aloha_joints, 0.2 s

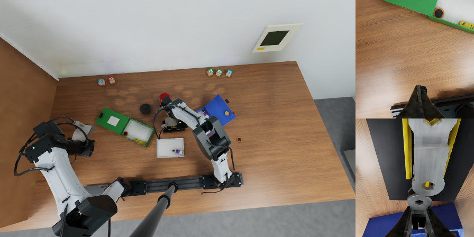R joints 33 122 87 -62 13 -59, 329 -82 45, 1 -26 -97, 100 5 0, 16. L joints 37 73 71 -79 9 48, 200 362 214, 20 -4 -98, -20 -98 0, 0. Camera 55 -27 896, 34 -2 -94, -8 -100 -1
[0.638, 1.276, 1.239, -1.377, 0.162, 0.831, 0.00, 0.571, 2.137, 1.523, -1.087, 0.227, -1.036, 0.15]

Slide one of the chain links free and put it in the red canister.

[0.638, 1.276, 1.239, -1.377, 0.162, 0.831, 0.00, 0.565, 2.121, 1.491, -1.065, 0.236, -1.040, 0.14]
